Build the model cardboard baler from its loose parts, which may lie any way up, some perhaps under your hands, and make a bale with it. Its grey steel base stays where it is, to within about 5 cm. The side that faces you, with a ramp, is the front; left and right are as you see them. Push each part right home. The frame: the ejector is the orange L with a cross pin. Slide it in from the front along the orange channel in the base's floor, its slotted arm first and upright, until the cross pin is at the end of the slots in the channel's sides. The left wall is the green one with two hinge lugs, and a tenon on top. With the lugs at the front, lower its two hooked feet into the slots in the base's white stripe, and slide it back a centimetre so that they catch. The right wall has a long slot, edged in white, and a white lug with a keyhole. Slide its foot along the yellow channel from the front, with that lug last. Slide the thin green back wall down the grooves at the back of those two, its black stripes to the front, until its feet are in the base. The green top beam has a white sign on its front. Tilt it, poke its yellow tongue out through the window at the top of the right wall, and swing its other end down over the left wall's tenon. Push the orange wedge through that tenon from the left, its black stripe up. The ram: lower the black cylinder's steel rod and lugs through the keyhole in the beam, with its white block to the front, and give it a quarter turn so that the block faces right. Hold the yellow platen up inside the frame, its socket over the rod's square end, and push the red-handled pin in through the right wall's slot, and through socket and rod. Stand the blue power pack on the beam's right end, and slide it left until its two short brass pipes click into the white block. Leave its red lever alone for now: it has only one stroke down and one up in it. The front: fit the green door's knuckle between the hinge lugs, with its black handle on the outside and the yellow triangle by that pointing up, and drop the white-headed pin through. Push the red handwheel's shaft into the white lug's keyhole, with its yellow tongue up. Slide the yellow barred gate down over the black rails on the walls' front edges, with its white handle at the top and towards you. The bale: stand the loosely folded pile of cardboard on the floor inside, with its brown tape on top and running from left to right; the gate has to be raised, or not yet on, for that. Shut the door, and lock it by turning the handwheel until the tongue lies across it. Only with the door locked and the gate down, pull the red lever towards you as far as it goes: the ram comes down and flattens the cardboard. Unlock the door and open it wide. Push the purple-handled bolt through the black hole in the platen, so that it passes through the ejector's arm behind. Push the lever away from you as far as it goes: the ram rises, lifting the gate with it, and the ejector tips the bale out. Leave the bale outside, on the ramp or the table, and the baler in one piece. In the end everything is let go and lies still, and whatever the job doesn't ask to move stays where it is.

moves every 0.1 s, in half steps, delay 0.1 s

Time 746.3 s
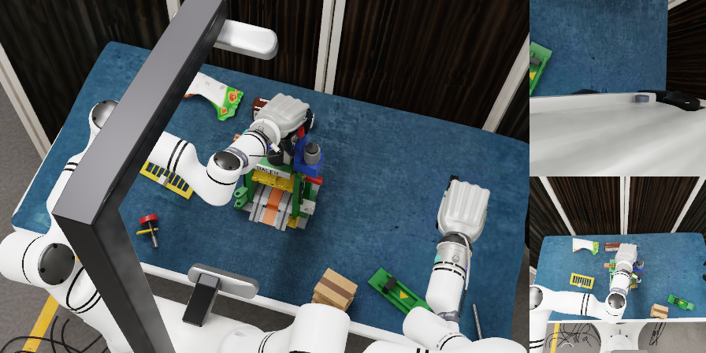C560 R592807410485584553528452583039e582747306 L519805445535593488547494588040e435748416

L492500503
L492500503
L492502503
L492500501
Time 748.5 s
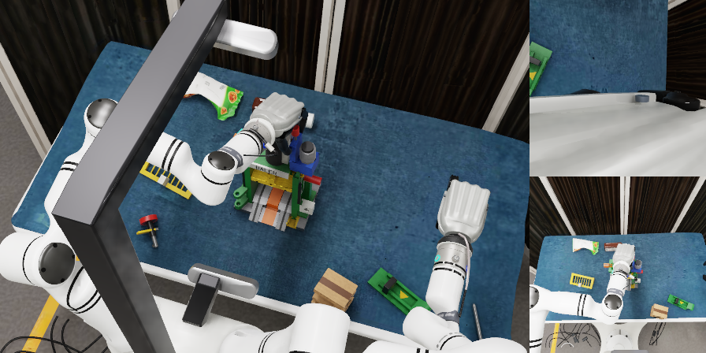C560 R592807410485584553528452583040e582747306 L517804445535593488547494588040e433747417

hold
hold
hold
hold
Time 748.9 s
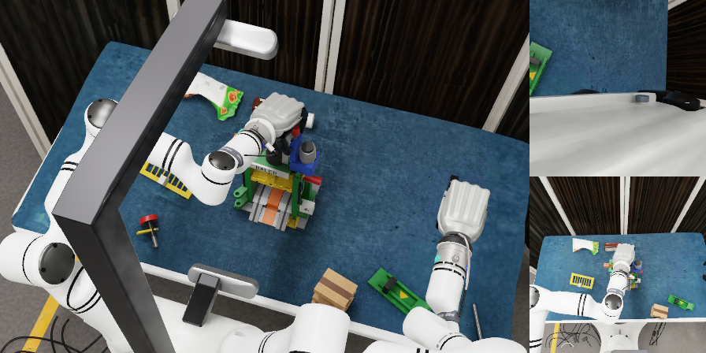C560 R592807410485584553528452583040e582747306 L517804445535593488547494588040e433747417

L498500502502498502490
L498500502502496504490
L496500502
L494500503
L492500503
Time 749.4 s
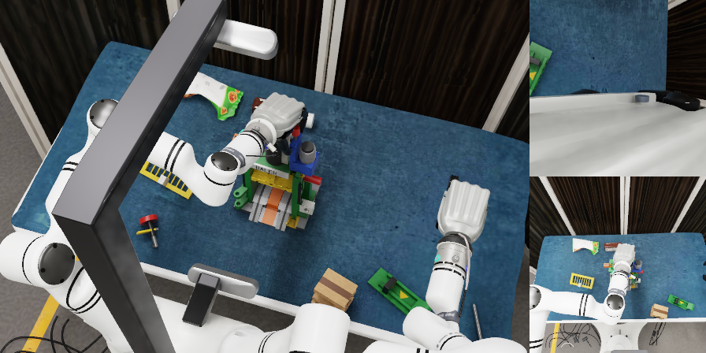C560 R592807410485584553528452583040e582747306 L517804445534593489546494589040e434747417

L489500505
L500500500
L500500500500500500490
hold
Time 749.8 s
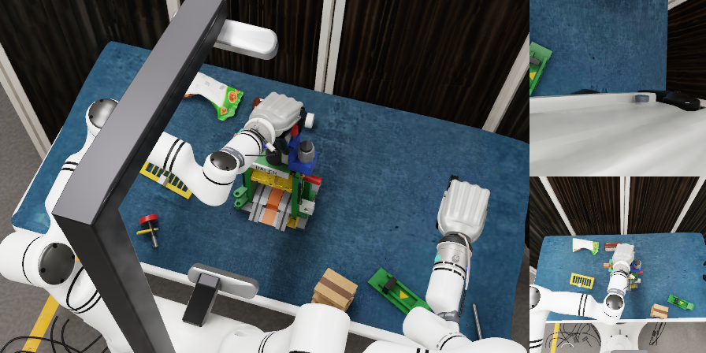C560 R592807410485584553528452583040e582747306 L516804446534593489545494589040e434747417

hold
hold
hold
R490502495501494492540 L500500500500500500516
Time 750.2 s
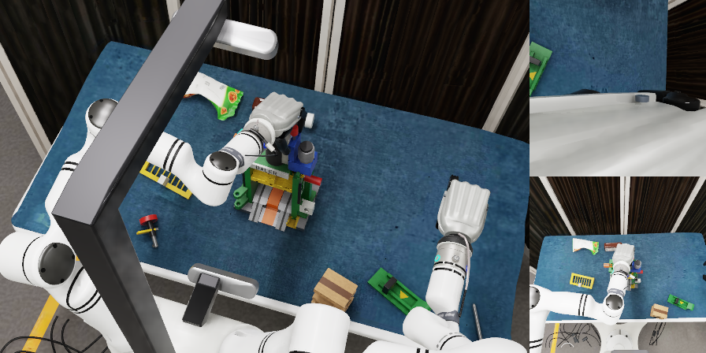C560 R592807410485584553528452583040e582747306 L516804446534593489546494589040e434747417

R479506490501488484540 L500500500500500500516
R462516476502484478535 L498488502500500500512
R449522467502482474519 L494478501500500500505
R460518474501488484509 L496480502
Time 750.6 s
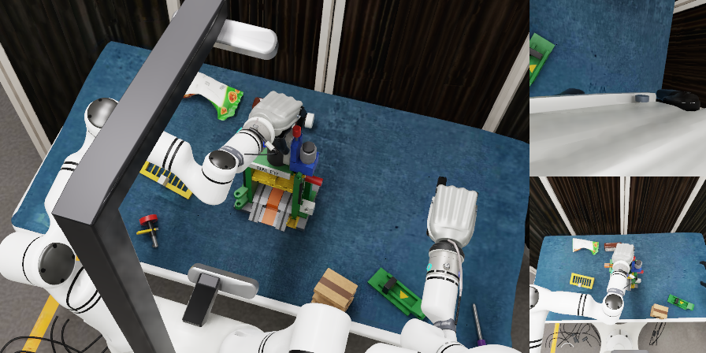C560 R587808407492585553513449585086e582750304 L516803446534593489546494589045e433746417

R458518474501488484500 L492474501
R451520467502486478500 L486462503
R455524470501486484500 L488462505
R457524470500486482500 L482466518509492493500
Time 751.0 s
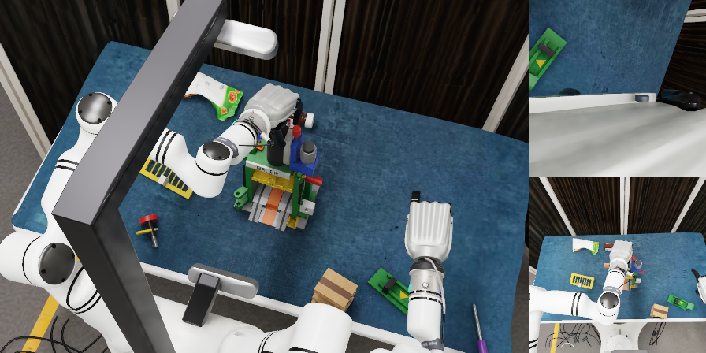C560 R577812402498585553498447585091e581754300 L513797447534593489546494589045e431742417

R453528466496482474500 L475464532519486490500
R462522474497486484500 L479476528515490493500
R474518480497490488500 L471486529512496497500
R474518478498488482500 L456486538516496495500
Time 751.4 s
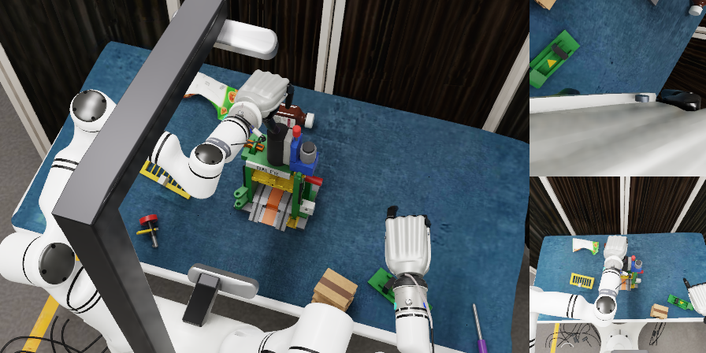C560 R569816396504585552482449584091e580757298 L510791452540592500539483590045e428741418

R466524475496486482500 L445482549521494494500
R482516482497492488500 L463492531512496497500
R481516484497490488500 L459496528508498499500
R476520480495488484500 L451494532510500499500
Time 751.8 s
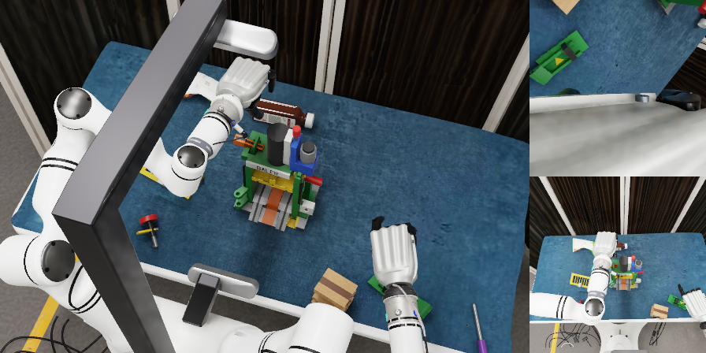C560 R564819393510585551469454583091e580758297 L501788459542590510536473589045e420742419

R468524475496486482500 L434494542514498499500
R480516482497490490500 L460498524508500499500
R481518484497490490500 L456500520506498501500
R478520480495488484500 L448498521508500501500
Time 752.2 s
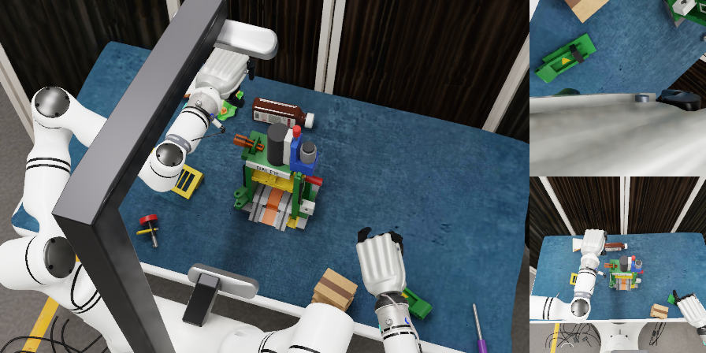C560 R559823389515585550458459581091e580759296 L491787465543589517535466587045e410742419

R470524475496486482500 L429500532508498503500
R480518482497490488500 L454502520
R480518482497490488500 L456502516504498500500
R474522480495488484500 L446502517506498501500
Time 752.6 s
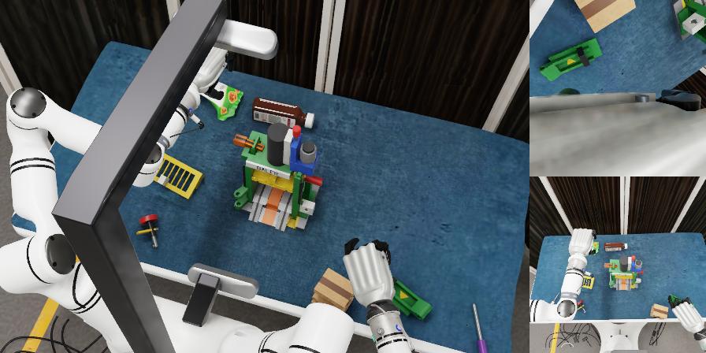C560 R555826385520584550447466578091e579759296 L481786470542588522534462586045e400741418

R466526475494486481500 L425506525506494505500
R478518482497490490500 L452504516
R476516482497490490500 L455504512502498502500
R472522477497488484500 L445506513504498504500
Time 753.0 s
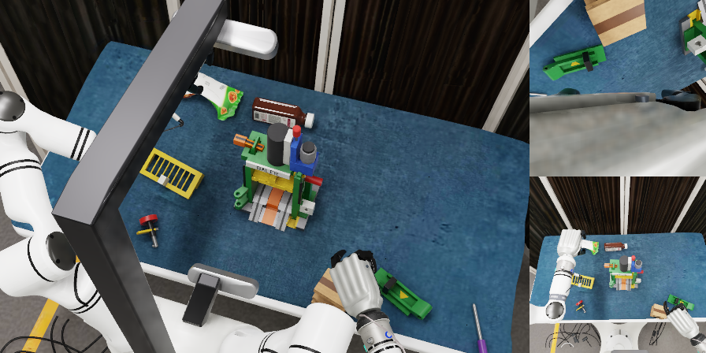C560 R550830382525583550438474574091e579760295 L470786474540588526533460585045e391740415

R462528472495484484500 L426510519503494506500
R476518482497490490500 L455508512
R476520480499490488500 L453506510500496504500
R466526475499488484500 L443508509500494504500
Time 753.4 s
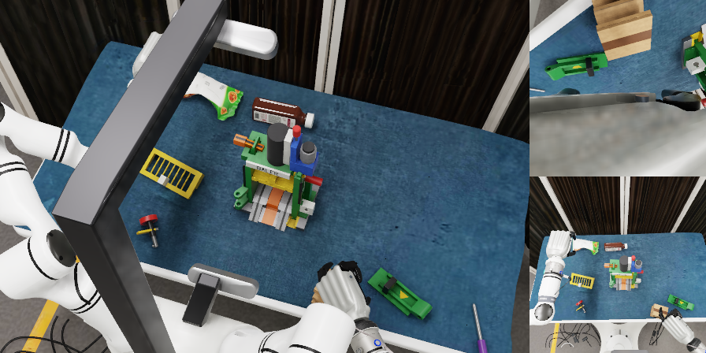C560 R544834378529581551429482568091e579761294 L458787477537588529532459586045e384739411

R459532470498486482500 L424510513501492506500
R474520481499492490500 L453510508500496504500
R475522484499492490500 L451510506499494506500
R470528481499488484500 L441510505499494506500
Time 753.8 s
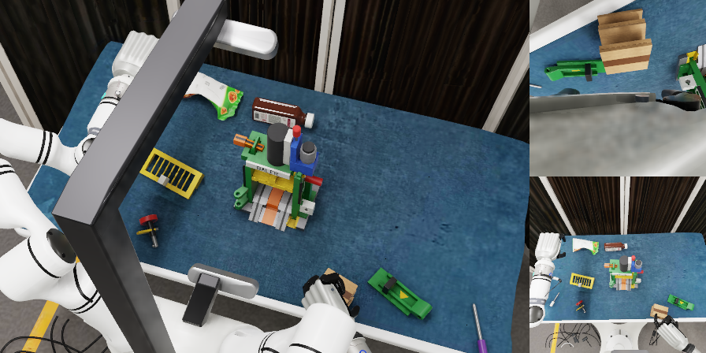C560 R538838374534577554422490562091e578764292 L447789479533589531529459587045e377737407

R462534474500486482500 L425514507499490506500
R475522484501492488500 L451510504499494506500
R487520493499494492500 L454512500499494506500e490484483
R490520497499492490500 L442514497497494506500
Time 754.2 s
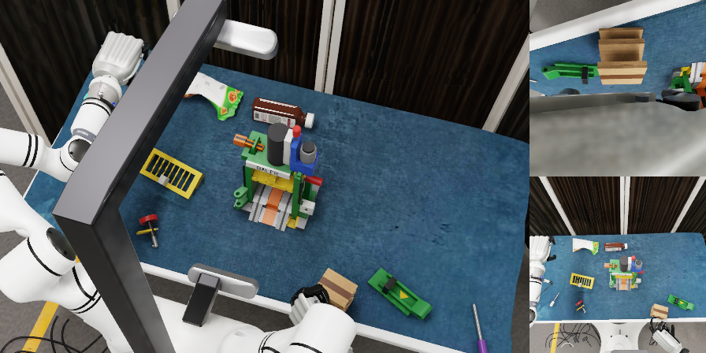C560 R532843370538573557418499557091e576768291 L435790480528590533526460588045e373735403

R490524499501490486500 L424518499497490508500
R492514501501494492500 L450512499499494506500
R499514506 L454514496500494504500
R507514513502498498500 L445516491498492504500
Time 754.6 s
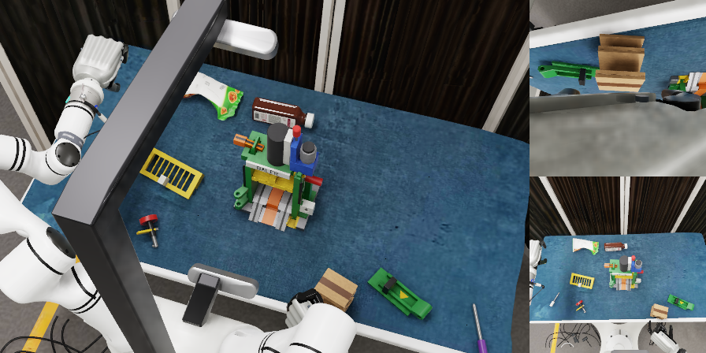C560 R531847370540571558415504553091e576770292 L424792480523591533523462589045e370732398

R510518517 L425522489497490506500
R505510512 L452514494500494504500
R501502506 L453516490500494504500
L445516487500494502500
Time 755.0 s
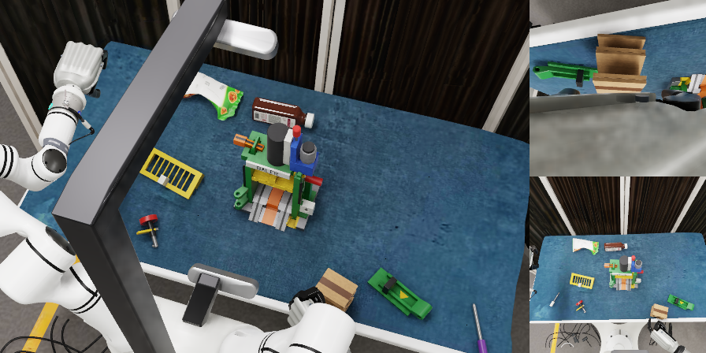C560 R532850372540570559415504552091e576773293 L413795478519592534520463591045e366732394

L425524481500490504500
L451516487500494504500
L453516484500496502500
L448518477502496500500
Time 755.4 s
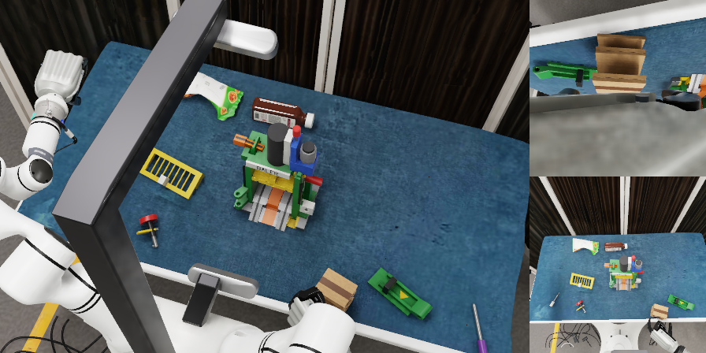C560 R532850372540570559415504552091e576773293 L402798475516592535516462591045e363732389

L428528471500492502500
L453518482
L456516476502496498500
L451518467506498497500
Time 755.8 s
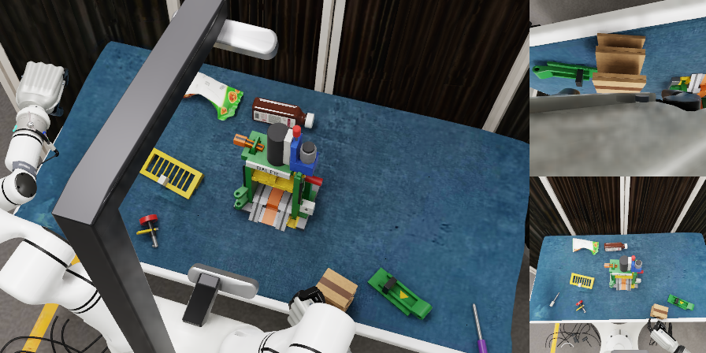C560 R532850372540570559415504552091e576773293 L392802471515592537514462591046e359734384

L434528458504496496500
L456520472
L465516471502498498500
L471516465505500494500
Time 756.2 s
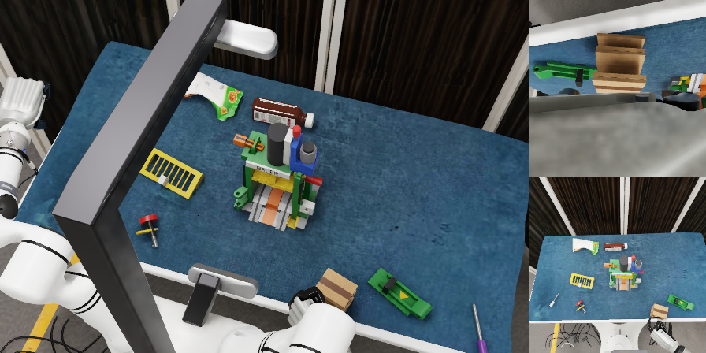C560 R532850372540570559415504552091e576773293 L383805465517590540511458590046e355736377

L463522462
L469516471500498496500
L480508480
L486508481500500498500
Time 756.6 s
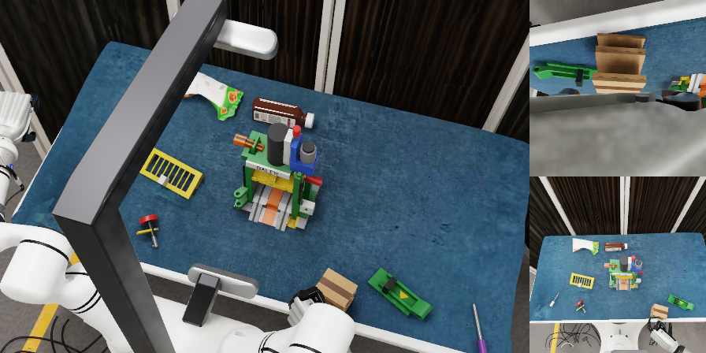C560 R532850372540570559415504552091e576773293 L377807459519589541509456590046e353738372

L494508481500502496500
L492508483
L493508485498500498500
L495506486498500496500
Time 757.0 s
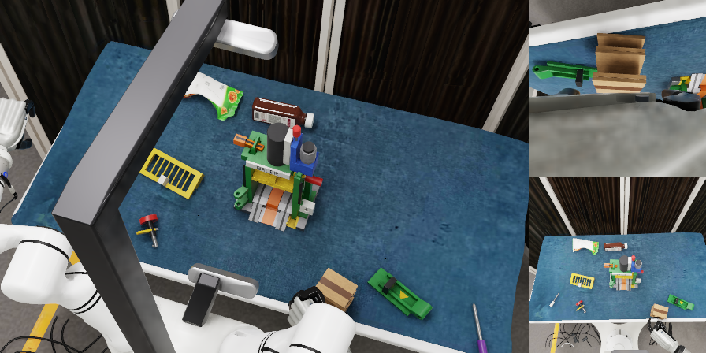C560 R532850372540570559415504552091e576773293 L376809455522589541509456589046e353738369

L493506485
L491504487498500498500
L495504491e502492502
L498502496
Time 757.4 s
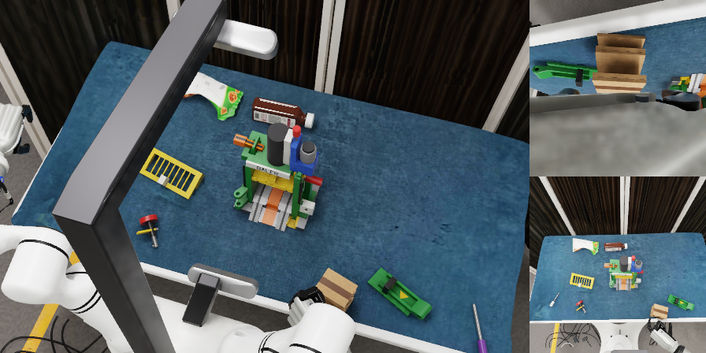C560 R532850372540570559415504552091e576773293 L375809453524588540508457590046e352738368

hold
hold
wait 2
R505510509
R511520515
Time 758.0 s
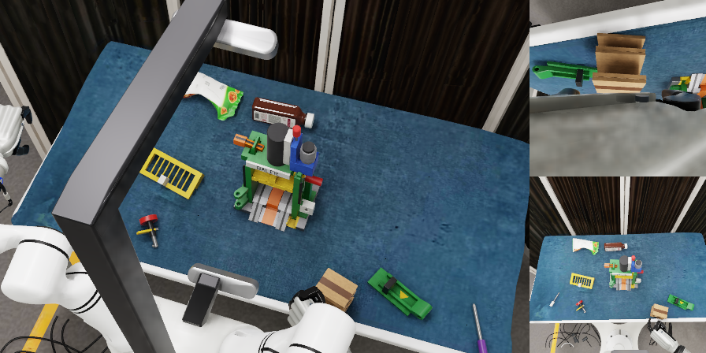C560 R532850372540570559415504552091e576773294 L375809452524589540509457590046e353737368

R512522519
R510518517
R509514515
R507512511
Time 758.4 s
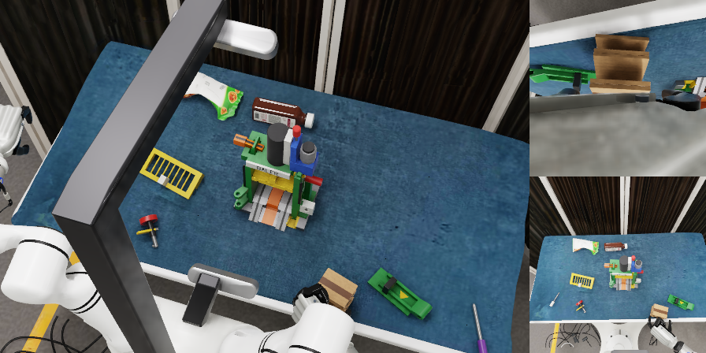C560 R535854375540570559415504552091e577776296 L375809452524589540508457590046e353737369

R505510511
R505510509
R505510511
R505510509
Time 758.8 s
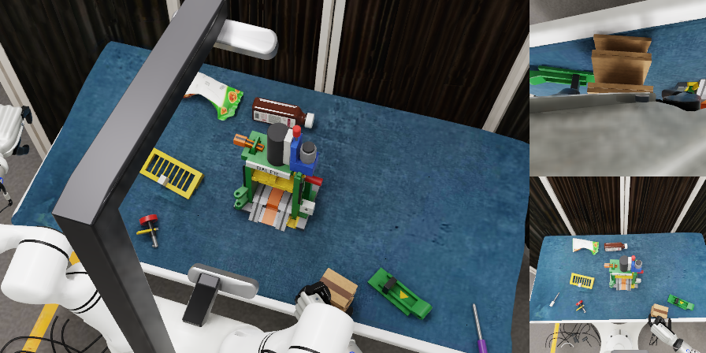C560 R536856377540570559415504552092e577778298 L375809452524589540508457590046e353737369

R501506506500500498460
R500502502500500498460
R500500500498500500482
R500500500500500500484
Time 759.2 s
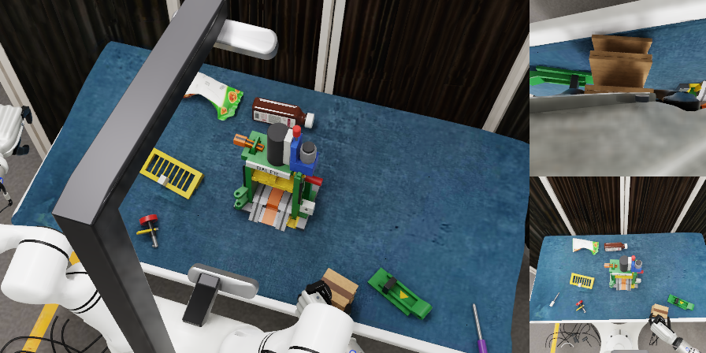C560 R536857378540570559415505552075e577779299 L375809452524589540508457590046e353737369

R500500500500500500484
R500500500500500500484
hold
hold
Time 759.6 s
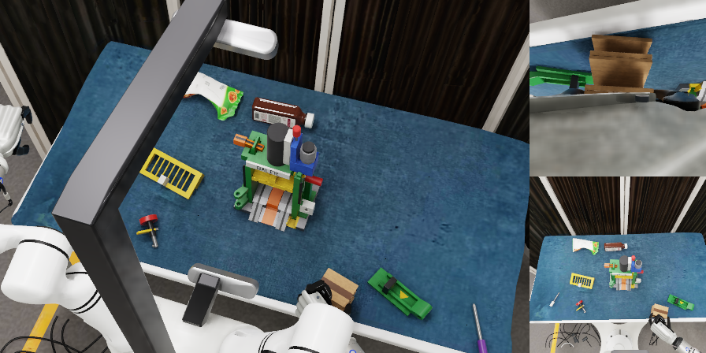C560 R537857378540570559415505552075e577778299 L375809452524589540508457590046e353737369

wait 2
R500474500
R500448500
R488434521501502494490
R476438538501504486490
R463460551496504498490
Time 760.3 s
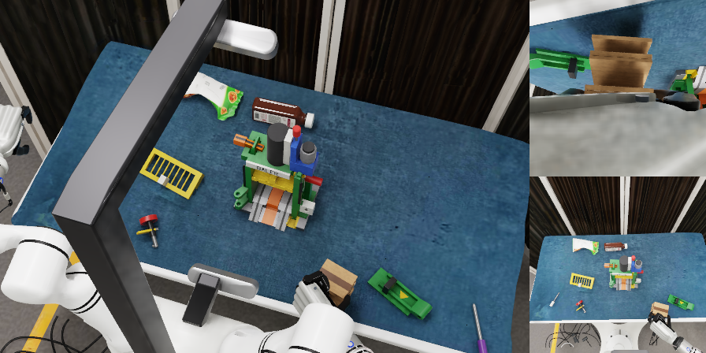C560 R534847382543568560415507552075e578773298 L375809452524589540508457590046e353737369

R461488553491504511490
R461498549491502513490
R455498550492496517490
R449500550490490523490
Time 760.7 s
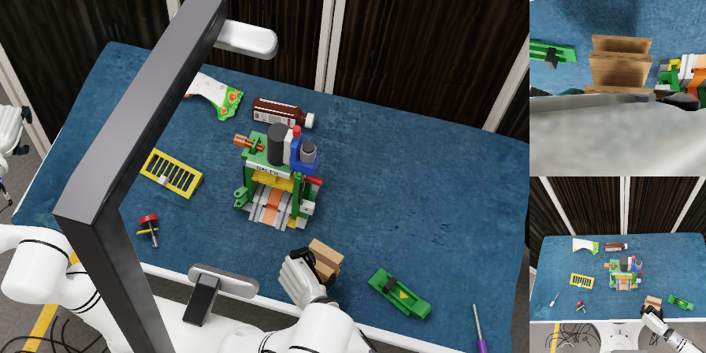C560 R527844392539574555416505554075e578776299 L375809452524589540508457590046e353737369

R462500541492490517490
R460502539499488506490
R452508544502486502490
R443506547502486504490
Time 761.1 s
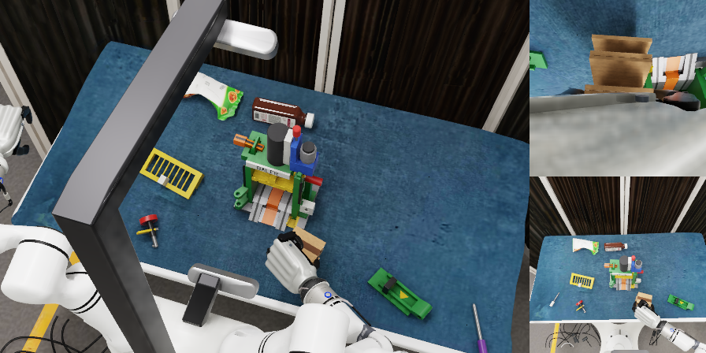C560 R518845400528579554412498547075e580779310 L375809452524589540508457590046e353737369

R445504551504486498490
R445506551507486493490
R449508548507486493490
R456508544507488493490
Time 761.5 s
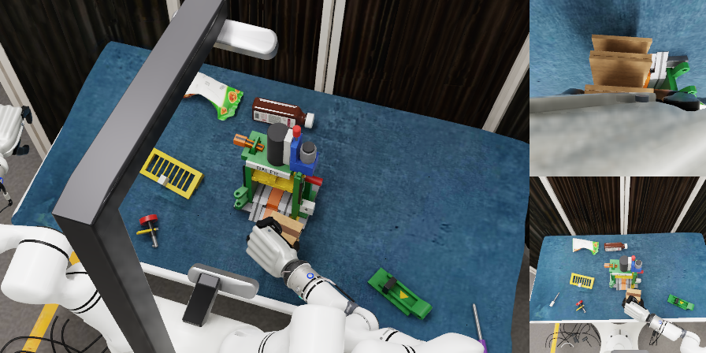C560 R507846410524577559408499538075e578787321 L375809452524589540508457590046e353737369

R466506543507490491490
R473504536505492492490
R484502521503494494490
R492502519502496496490
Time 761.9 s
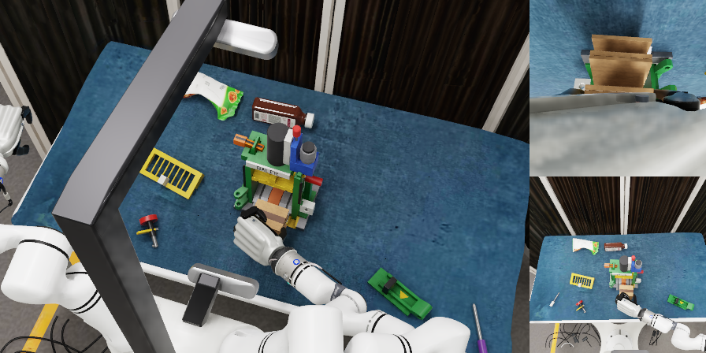C560 R501847417524573564405503532075e575791329 L375809452524589540508457590046e353737369

R496504522502496496490
R496502524
R494500518502498496490
R497502512
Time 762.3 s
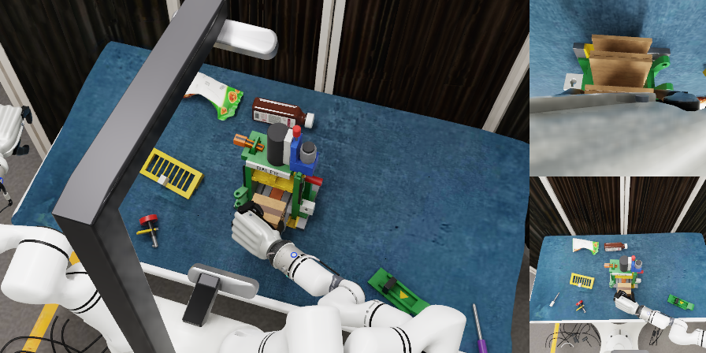C560 R500847421524572565405504530075e575790333 L375809452524589540508457590046e353737369

R501502510
R505502512
R507500515
R507502513
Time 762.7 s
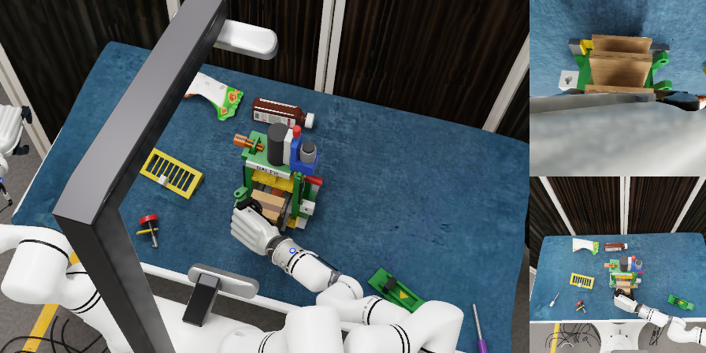C560 R499847423524572566405504530075e574791335 L375809452524589540508457590046e353737369

R505502507
R504502502
R504502500
R504502500
